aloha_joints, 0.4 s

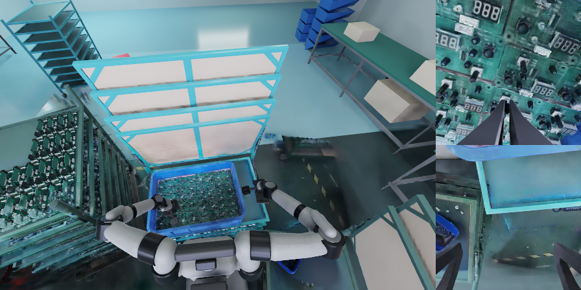R joints -74 91 -82 -130 0 29 -61, 314 -298 212, 3 -2 -100, 100 0 3, 89. L joints -71 58 -102 -98 -41 -19 -39, 313 240 44, 2 0 -100, -38 93 -1, 5. Camera -76 -41 1218, 61 -3 -79, -8 -100 -2
[-1.235, 1.021, -1.776, -1.717, -0.711, -0.333, -0.681, 0.05, -1.285, 1.587, -1.434, -2.264, 0.004, 0.508, -1.070, 0.99]

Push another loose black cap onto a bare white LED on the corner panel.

[-1.215, 1.106, -1.783, -1.798, -0.521, -0.121, -0.748, 0.00, -1.285, 1.587, -1.434, -2.264, 0.004, 0.508, -1.070, 0.99]
